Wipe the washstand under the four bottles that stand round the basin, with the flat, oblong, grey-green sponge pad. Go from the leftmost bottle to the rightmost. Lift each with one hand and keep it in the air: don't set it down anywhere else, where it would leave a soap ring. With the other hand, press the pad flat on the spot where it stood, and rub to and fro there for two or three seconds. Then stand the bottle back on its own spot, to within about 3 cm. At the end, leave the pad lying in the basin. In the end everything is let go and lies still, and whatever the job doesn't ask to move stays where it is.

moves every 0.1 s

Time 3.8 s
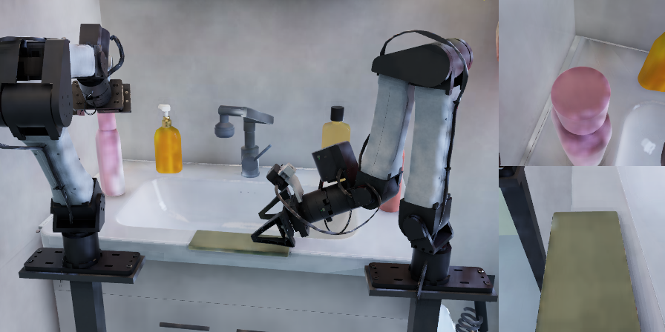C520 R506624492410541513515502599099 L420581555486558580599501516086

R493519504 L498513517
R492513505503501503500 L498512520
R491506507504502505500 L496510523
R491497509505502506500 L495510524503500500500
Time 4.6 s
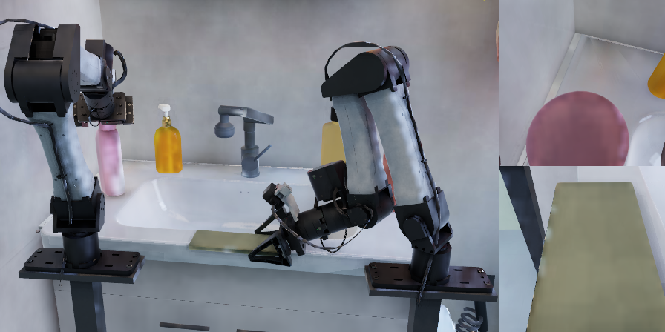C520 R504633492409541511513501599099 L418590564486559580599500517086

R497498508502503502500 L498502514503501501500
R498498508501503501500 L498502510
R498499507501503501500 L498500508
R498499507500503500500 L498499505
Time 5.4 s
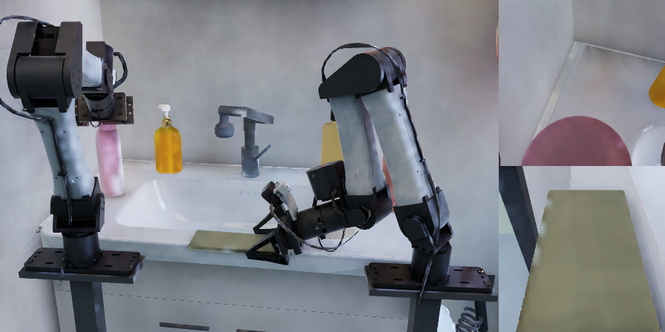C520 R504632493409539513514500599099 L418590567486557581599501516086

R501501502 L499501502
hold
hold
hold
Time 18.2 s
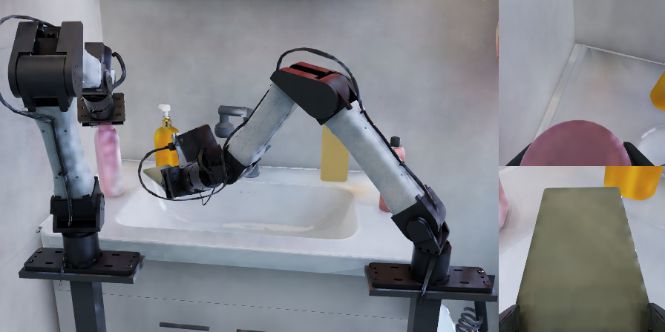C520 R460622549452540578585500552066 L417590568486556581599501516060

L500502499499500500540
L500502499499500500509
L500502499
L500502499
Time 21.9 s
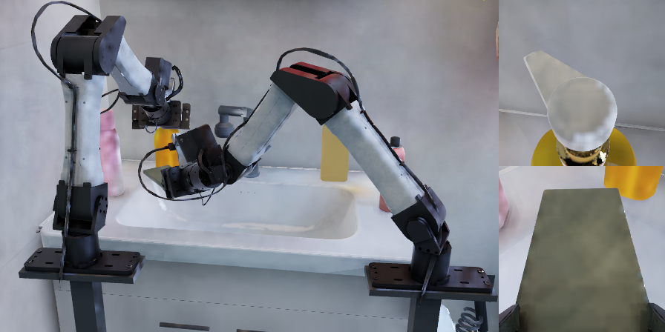C520 R460622549452540578585500552066 L448601600500552586600501499098

L502504514
L502499509
L502499505
L501501503
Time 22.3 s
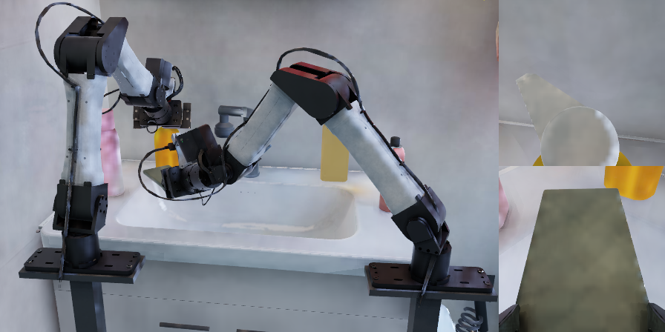C520 R460622549452540578585500552066 L448601602501550587600500499098

L501503502
L501504502
L501504502
L501503501
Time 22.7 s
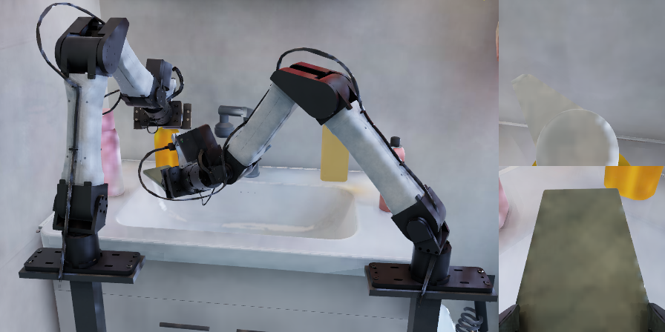C520 R460622549452540578585500552066 L448601603501550587600500499098

hold
hold
hold
L500499500501500500460
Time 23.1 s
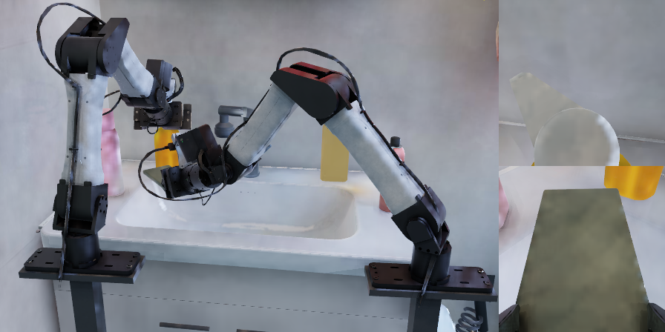C520 R460622549452540578585500552066 L448602603501550587600500499089

L500499500501500500460
L500500500501500500460
L500501499500500501460
L500502498500500501460
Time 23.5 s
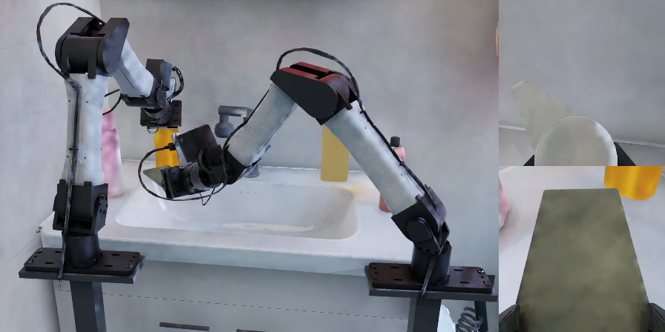C520 R460622549452540578585500552066 L448601603501549587600500499028

L500502498499500501470
L500503498499500500476
L500503498499500500476
L500503498499500500476
L500493498
L500484498
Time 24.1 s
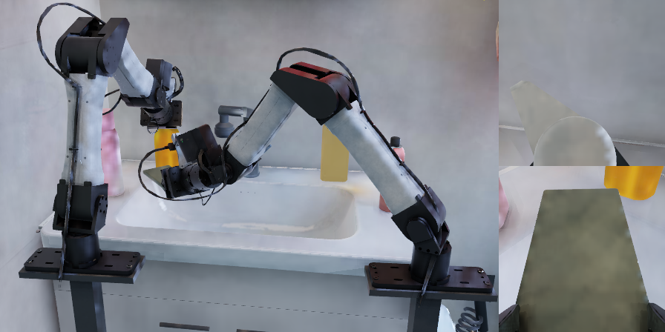C520 R460622549452540578585500552066 L448601603501549587600500498025

L500463498
L500443498
L500424498
L501405501506500499490
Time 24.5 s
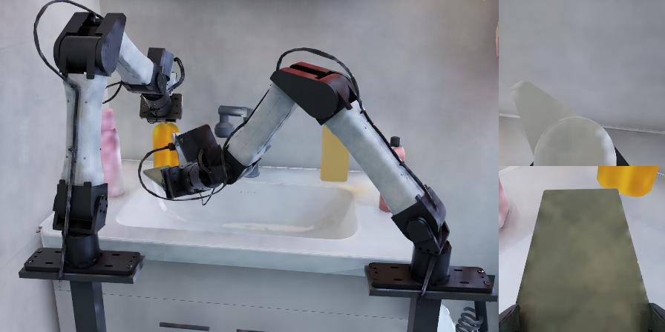C520 R460622549452540578585500552066 L448596603500557582600502498025

L501406502509500498490
L501417500510500498490
L500443497507500498490
L499461496505500499490
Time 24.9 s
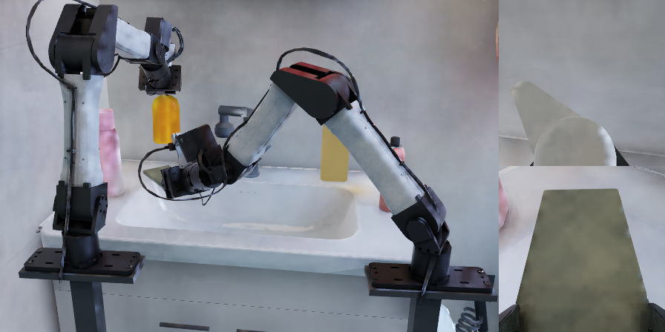C520 R460622549452540578585500552066 L448581603501555583600502498025

L500467497506500499490
L500464500508500498490
L501460503510500497490
L501459504511500497490
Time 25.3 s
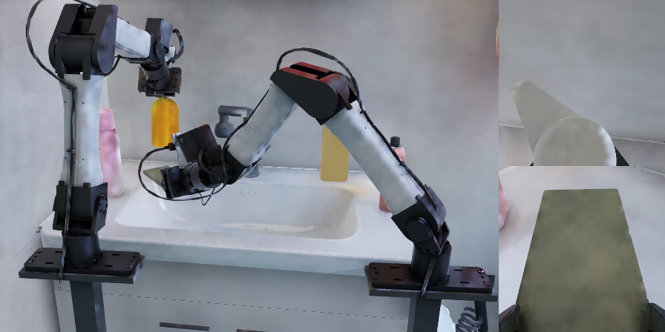C520 R460622549452540578585500552066 L448582602500558581600502498025

L501460504511500497490
L501466502510499498490
L500477503507499498490
L500491503504499499490
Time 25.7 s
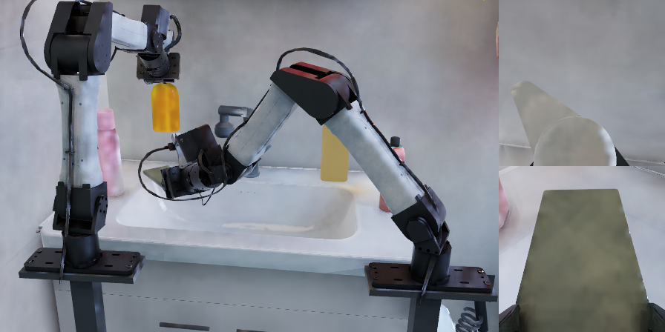C520 R460622549452540578585500552066 L448571603502550587600500498025

L500501503
L500506502
L500507501
L499507501
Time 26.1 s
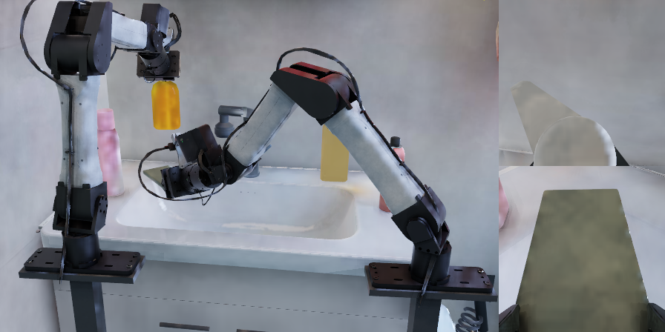C520 R460622549452540578585500552066 L448570603502549587600500498025

L499507501
L499507501
L499508500
L500508500
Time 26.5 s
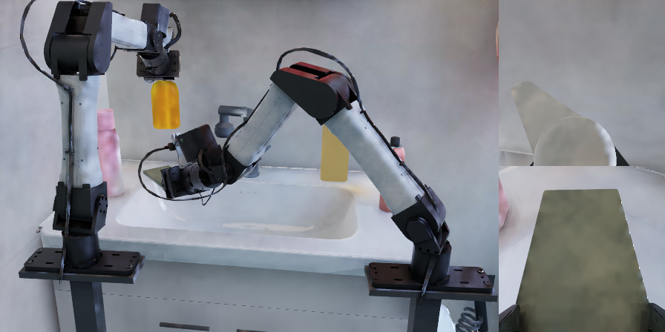C520 R460622549452540578585500552066 L448570603501548588600500499025

L500508500
L500508500
L500508500
L500507500
L500505500
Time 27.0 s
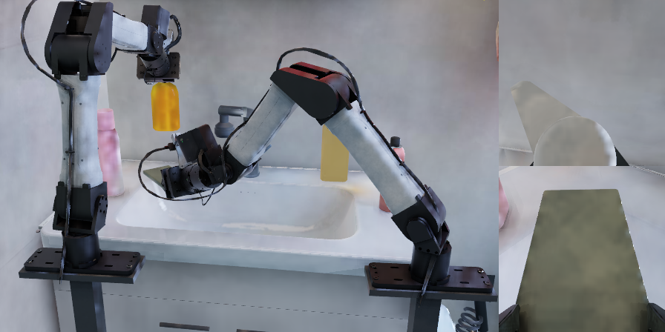C520 R460622549452540578585500552066 L448571603501549587600500499025

hold
hold
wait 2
R497499511501502501490
R493499522502505501490
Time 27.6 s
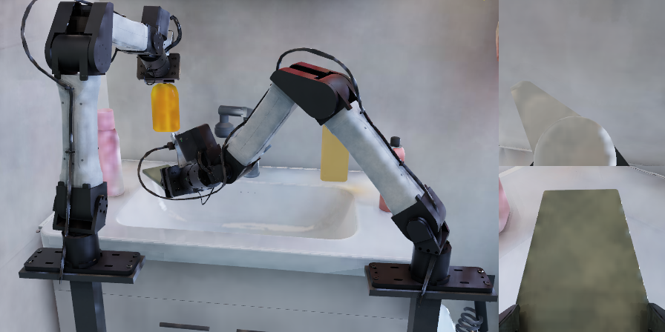C520 R458621550452539579585501552066 L448572603501550587600500499025

R488499541504510502490
R490504556505515501490
R496513564504516500490
R501521566503515498490
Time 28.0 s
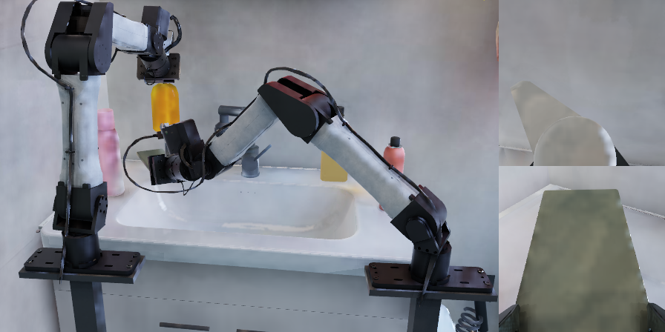C520 R450619567458531586590503543066 L448572603501550587600500499025

R505532556499511496490
R506539546497508495490
R507542526493505494490
R506541511492503493490
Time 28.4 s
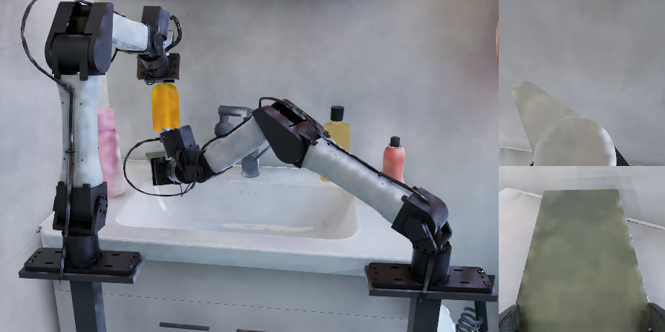C520 R451628582466532588594502535066 L448572603501550587600500499025

R490530500493502495490
R474518496495501497490
R493511498497501498490
R519513494496501496490
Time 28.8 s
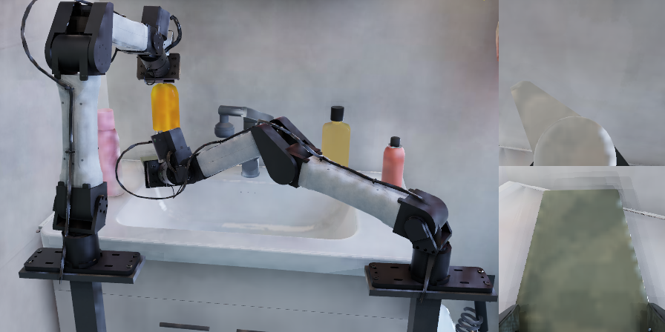C520 R446631584466534588594504535066 L448572603501550587600500499025

R542518495496501494490
R547504500497501496490
R524506503497501496490
R497506504498501497490
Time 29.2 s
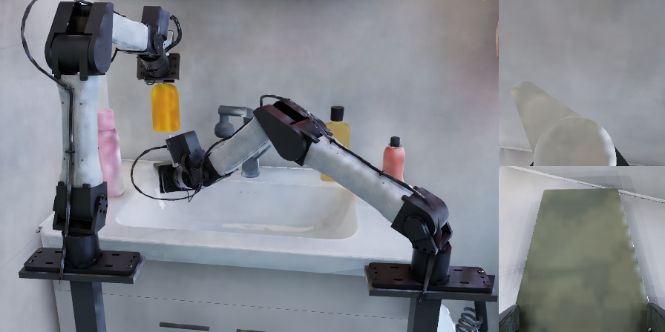C520 R455632583467537587594503534066 L448572603501550587600500499025

R473505499498501497490
R461508495
R488516489497500495490
R519523490496500493490
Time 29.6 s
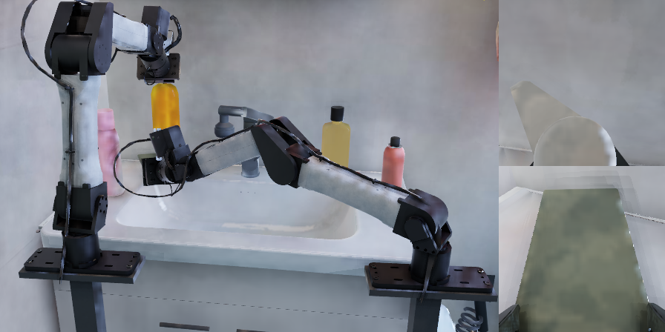C520 R445630583465534587593504536066 L448572603501550587600500499025

R546525496495502492490
R552504506498502496490
R528505508497502496490
R499505506498502497490
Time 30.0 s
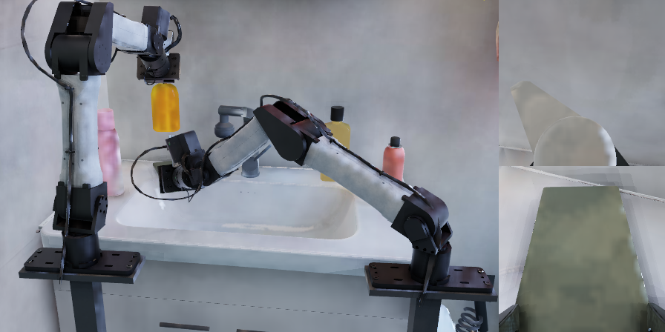C520 R455632583467537587594502534066 L448572603501550587600500499025

R473505499498501497490
R461508493498500497490
R487516489497500495490
R520521491496501494490
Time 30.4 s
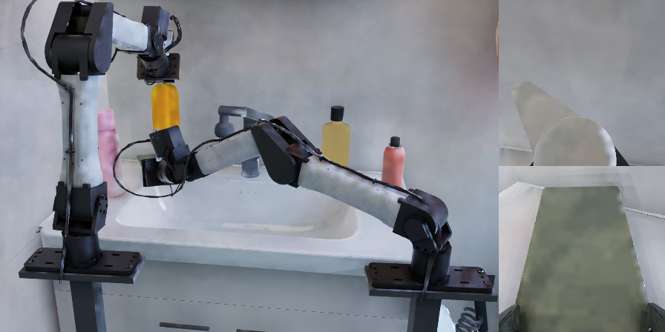C520 R445631582464535587593504537066 L448572603501550587600500499025

R547522498495503493490
R554504507498503496490
R529506509497503496490
R499505506498502497490
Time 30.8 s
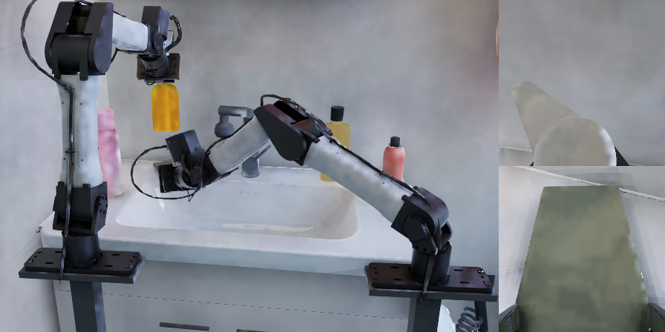C520 R455632583467538587594502534066 L448572603501550587600500499025

R473505499498501497490
R460508492498500497490
R487516489497500496490
R520521491496501494490
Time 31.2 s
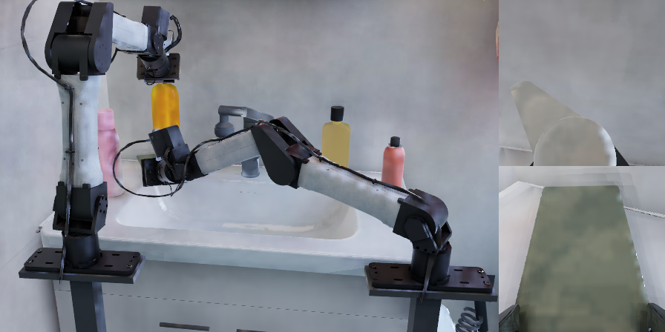C520 R445631582465536586593504536066 L448572603501550587600500499025

R541522497495502493490
R542504506498503496490
R528486499505505499490
R511466487513508502490
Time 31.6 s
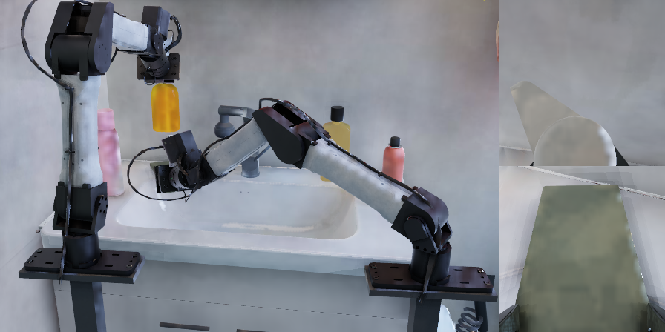C520 R454633581467537587594503534066 L448572603501550587600500499025

R514456462514513502490
R520447445514518503490
R530444430512520504490
R537442430511523507490
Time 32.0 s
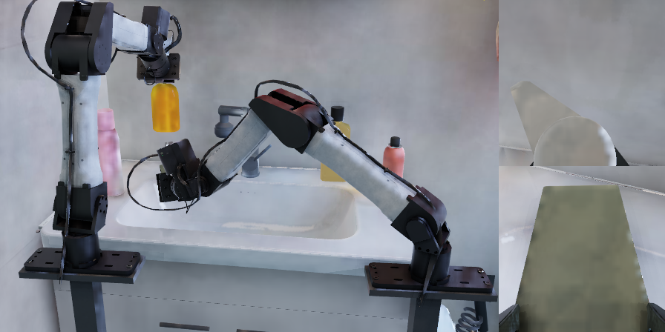C520 R459630566478533592597495525066 L448572603501550587600500499025

R553456436508524507490 L500513500
R566472442505524506490 L500527500
R577490447501522505490 L500550500
R582500449498520504490 L501562502
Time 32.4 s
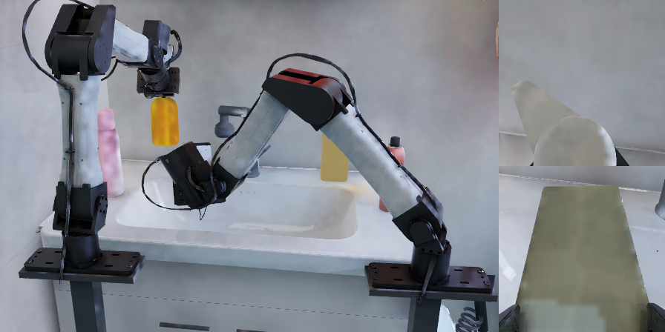C520 R477623543495530595600497506066 L448584601500553585600501499025

R585504451497517503490 L502556506504501499490
R585505452497514502490 L503546510505501499490
R584504454497512502490 L503525512507500498490
R583504455497511502490 L503510512509500498490
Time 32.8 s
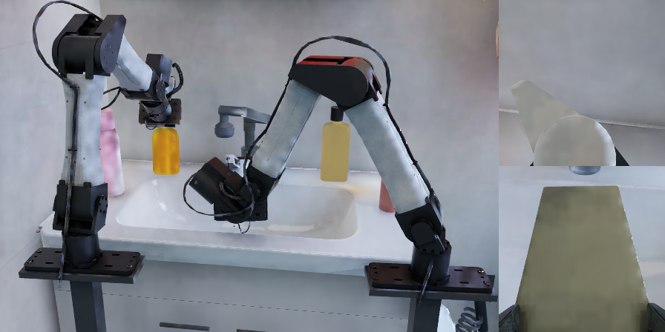C520 R502627528505537593600498495066 L448600601501554584600501499025

R570501463498509502490 L502504509507500499490
R559499470499508501490 L501505506504500499490
R539497482501506500490 L501503505
R525496490502505499490 L501503504
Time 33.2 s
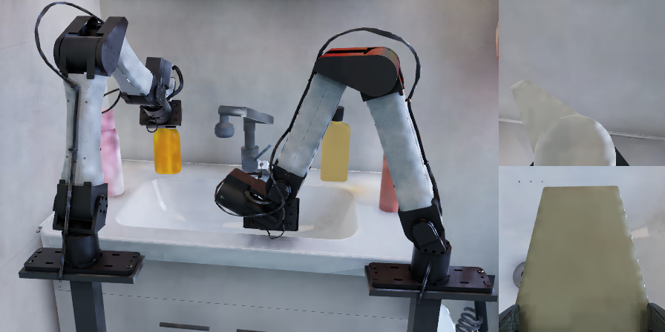C520 R515628520508541591599502490066 L448601602501551586600500499025

R516495495503503498490 L501503503
R514494496503502497490 L501504503
R513494497503502496490 L501504502
R513494497503502496490 L501503501
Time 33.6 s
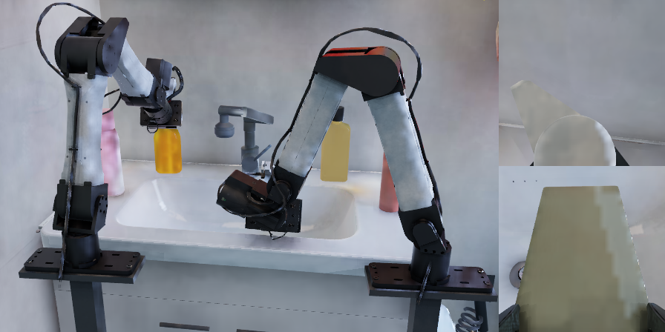C520 R517628519509541591599503488066 L448601603501550587600500499025

R511494497503501496490 L500503500
R508495499502501497490 L499503499
R504497500 L500503499
L500503499
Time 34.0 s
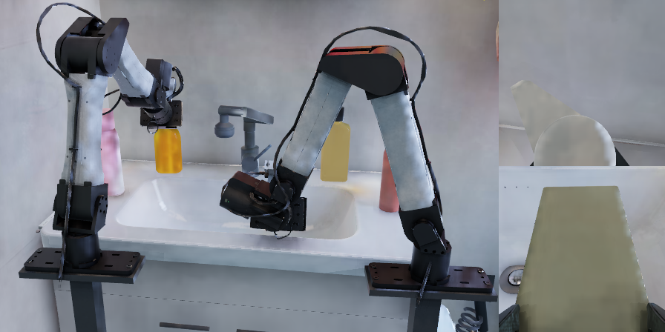C520 R519627519512538592599500487066 L448601603501549587600500499025

L500503499
L499503499
L500503499
L500503499
L500503499
L500502499
L500502499
L500502499
L500502499
L500502499
L499502499
L499502499
L500502499
L500502499
L500502499
L500502499499500501540
L500502499499500501540
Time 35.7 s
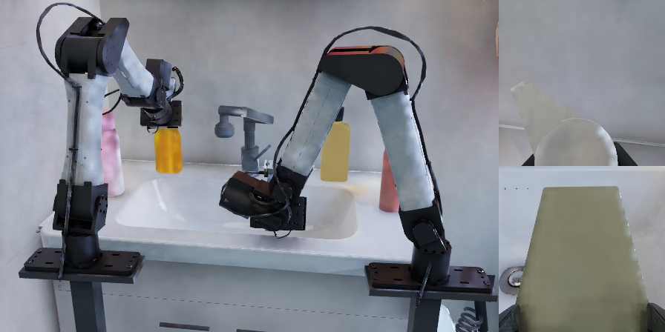C520 R519627519512538592599500487066 L448601603501549587600500499047

L499502499499500500540
L499502499499500500536
L500502499499500500531
L501502499499500500514
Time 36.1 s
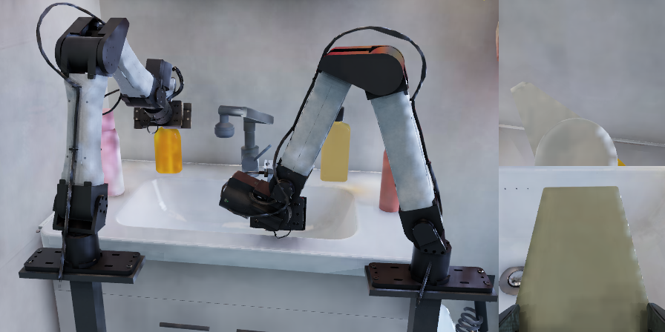C520 R519627519512538592599500487066 L448601603501549587600500499098

L500502499
L499502499
L499502499
L502492489
L504482478500501500500
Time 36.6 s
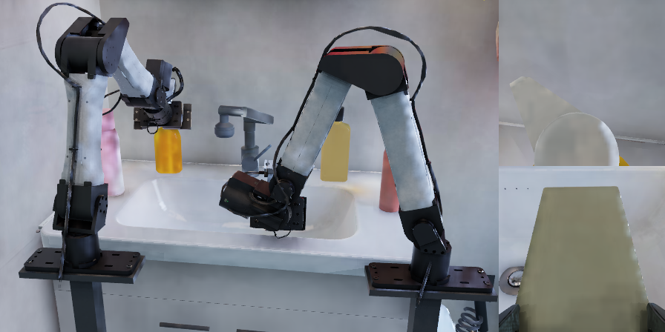C520 R519627519512538592599500487066 L448601603501550587600500499098

L515462467500503500500
L527441461502506500500
L543429465503509499478
L550432469501511500478
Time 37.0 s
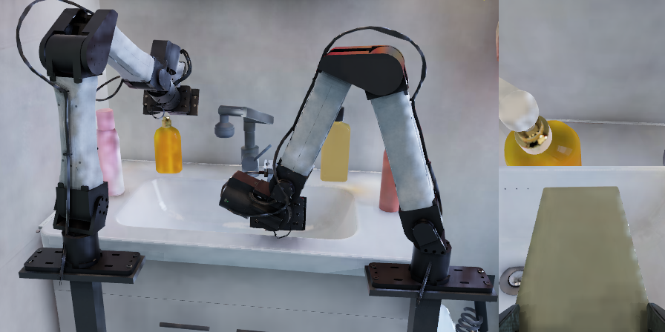C520 R519627519512538592599500487066 L459586592510549586599500489082

L557443475499513500488
L561454476497515501500
L566468477496518502500
L571476479496520502500
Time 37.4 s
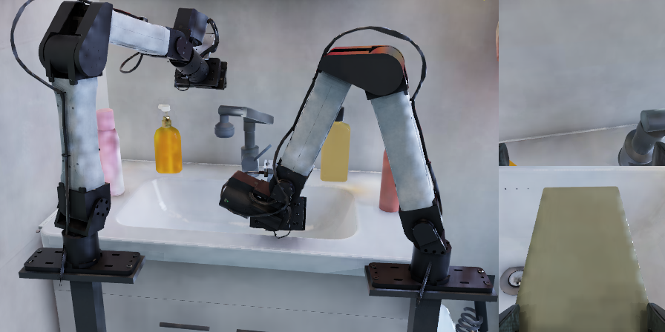C520 R519627519512538592599500487066 L481570585525548584596500471076

L576491483497522502500
L580504484497524503500
L581512484498525502500
L582511485501525500500
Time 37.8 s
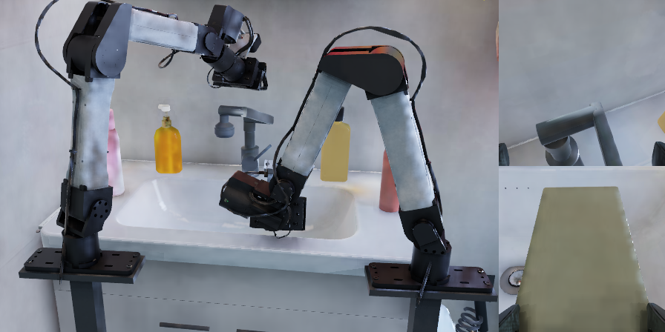C520 R519627519512538592599500487066 L507572581543552573586500449076

L582511485504524497500
L583510487507523495500
L582509491509521492500
L581507495511520490500
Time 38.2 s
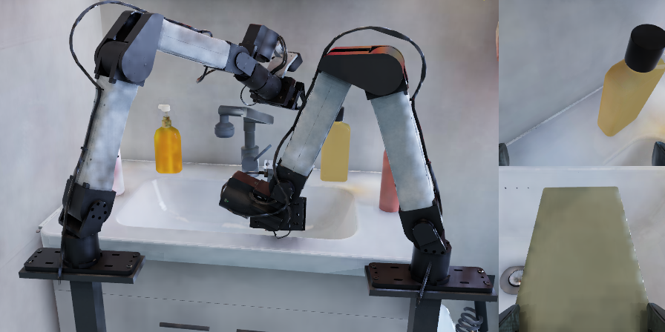C520 R519627519512538592599500487066 L532583575559552562572500431076

L566502502510515490500
L552496507509511491500
L532486508508506492500
L518480506507504493500
